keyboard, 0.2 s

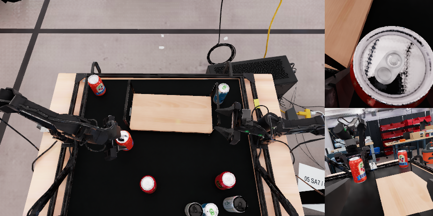R 215 836 333, -97 -9 23, 21 17 96, 80. L -181 912 269, 67 73 11, 15 1 -99, 66. Camera 1045, -1 91 42, 100 1 0

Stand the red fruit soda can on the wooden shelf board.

L> d19 r17 s2 j1 x41
